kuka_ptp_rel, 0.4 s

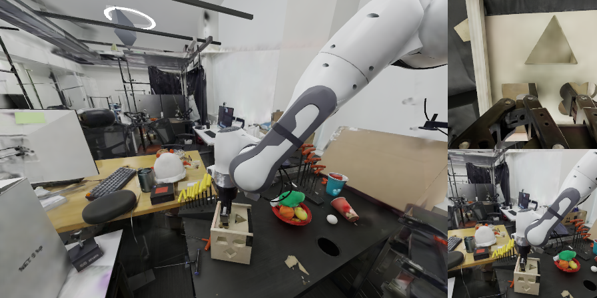R joints 17 55 6 -92 -10 147 -14, 623 259 132, 1 0 -100, -65 76 0, 29. Camera 325 529 564, 71 -61 -35, -65 -76 1

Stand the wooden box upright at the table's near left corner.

PTP_REL {A1 3.45, A2 -4.19, A3 -0.91, A4 -8.22, A5 1.19, A6 4.03, A7 10.16}
GRIP(0.4)
